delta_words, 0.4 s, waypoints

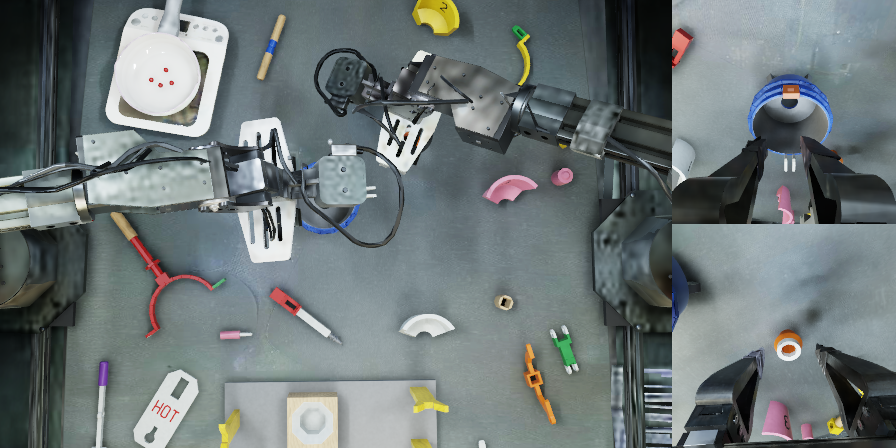R 104 801 182, -1 100 1, 38 0 92, 51. L -55 696 77, 26 96 2, -8 1 100, 24. Camera 849, 0 100 7, 100 0 0

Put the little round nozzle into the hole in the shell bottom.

R right 4 down 11 near 2 tipright 1 open 1 L right 0 tipaway 0 open 1
